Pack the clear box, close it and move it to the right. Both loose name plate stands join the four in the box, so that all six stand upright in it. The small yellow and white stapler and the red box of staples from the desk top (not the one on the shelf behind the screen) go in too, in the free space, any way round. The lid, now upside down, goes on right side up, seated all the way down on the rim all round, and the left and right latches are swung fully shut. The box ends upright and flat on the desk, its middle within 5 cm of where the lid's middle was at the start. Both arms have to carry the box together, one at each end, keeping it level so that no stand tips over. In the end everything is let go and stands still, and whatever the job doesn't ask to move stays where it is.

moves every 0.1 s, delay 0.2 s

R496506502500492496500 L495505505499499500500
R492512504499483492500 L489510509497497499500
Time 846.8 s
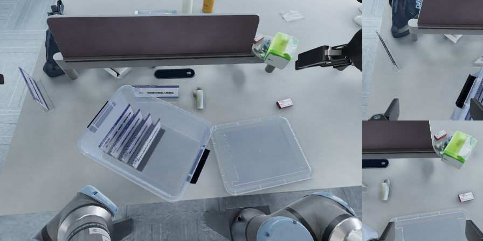C565 R579581326499587549600498506087 L396586312500588547600496508088

R484523507499468486500 L480518518495495499493
R477531510498456480500 L473525524493493498493
R471540513497444475500 L464533532492491498487
R467546515497436471500 L457538538490489497487
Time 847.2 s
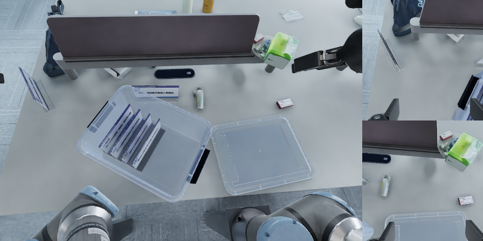C565 R577584326498588548598492519087 L394588314499589545599495510088

R464549516497431469500 L452542543489488497487
R463551516497429468500 L449545545488487497488
R462553517497427467500 L448547547488487497487
R462555518497427467500 L448548547488486497488
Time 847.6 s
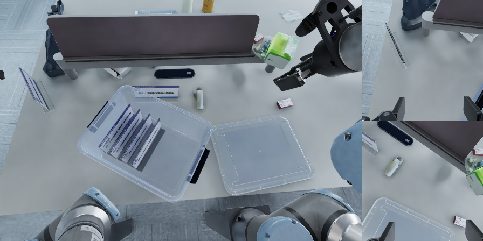C565 R569595330495590543567471568087 L383598324498593537598494521074

R461558520496426468500 L447548548488486497487
R460561522496425468500 L447549548488486496488
R457566526496425470493 L447549548487486496487
R455570529496424471493 L447549548487486496488
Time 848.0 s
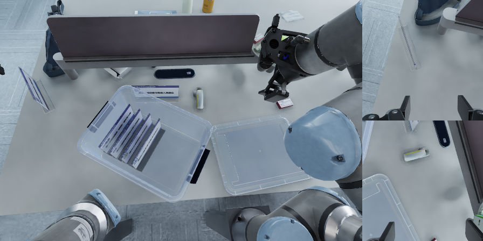C565 R561607334495593537515464592087 L372607333497596528595494531062

R452576535495425474485 L447549548487487496487
R450581539494426476485 L447549548487487497488
R448585543493427479483 L448548547488487497488
R447588545493429480484 L449547546488487497488
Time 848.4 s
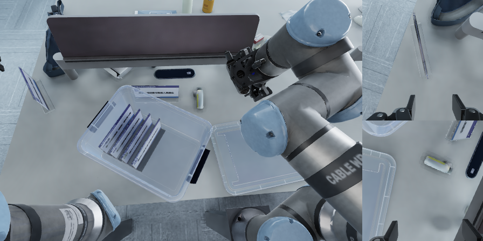C565 R550623342497595531450472582080 L359619345497599517591495542050

R450584544493433482485 L454543541489488497490
R452579542493438484486 L459539537490489497491
R461566535494448487491 L467532530492491498493
R468554529495458489492 L473526525493493498495
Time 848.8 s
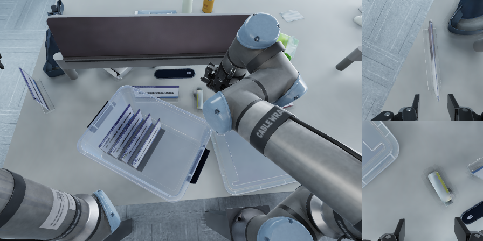C565 R538644352498597523409488540064 L347630356499600507585498552038

R478536520497472493500 L482518517496495499500
R486522513498483496500 L489511511497497499500
R492512507499491498500 L494506506
R495505504500495499500 L497503503
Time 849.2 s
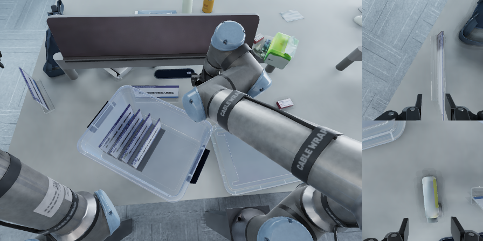C565 R530657359499598518400499504056 L340636362500600501582499558032

R497502502 L499502502
R498501502
hold
hold
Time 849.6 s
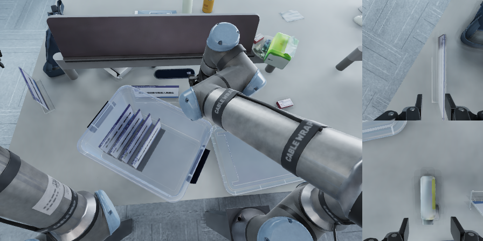C565 R529659360500599517400500498056 L339637363500600500581500558032

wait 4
R500511501 L505512502
R500523502 L511525504
R500542504499501500500 L518547508
R501558506 L523566510
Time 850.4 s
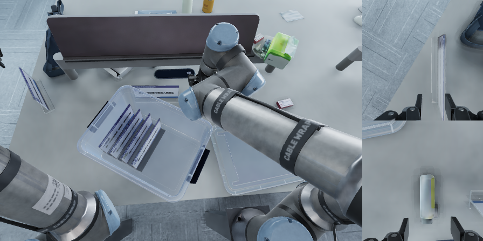C565 R528660361500598518400500497056 L339638364500600500581500558032

R501562507 L520573509
R501562507 L515574506
R501554507 L509565503
R501546506 L505555501
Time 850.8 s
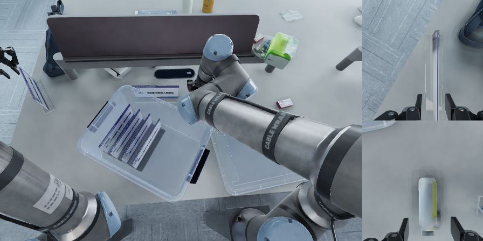C565 R528673363500599517400500498056 L344654366500600500581500558032

R501532504 L503539500
R501521502 L502525500
R501512500500500500460 L501514500500500500468
R501507499500500500460 L501508500500500500468
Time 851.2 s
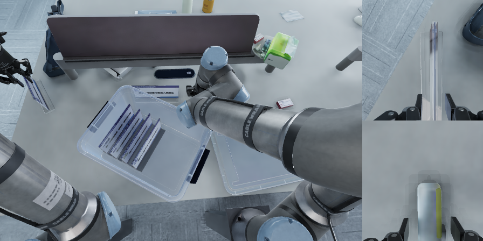C565 R528683364500599517400500498056 L345665366500600500581500558032

R501504499500500500460 L500504500500500500468
L500502500
R500500499500500500460 L500500500500500500483
R500499499500500500470 L500500500500500500493
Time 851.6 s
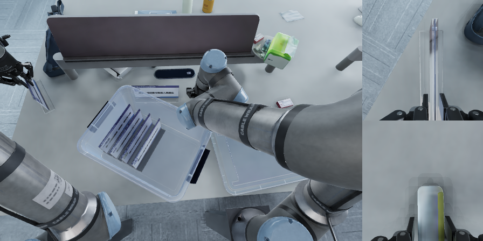C565 R528685364500599517400500498029 L346668366500600500581500558007

R500485497500500500471 L498487500500500500493
R500471494500500500471 L496474501500500500493
R500445487499501499490 L494451502
R498423482499502499490 L492429504
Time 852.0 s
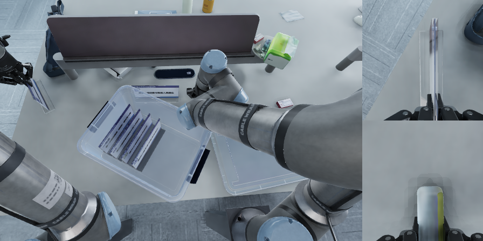C565 R529685364500599517400500498029 L346667366500600500581500558007

R496406472498505497490 L493413503
R496396462497507495490 L495404502
R495392451496510493490 L497399501
R495391444495511492490 L498396500
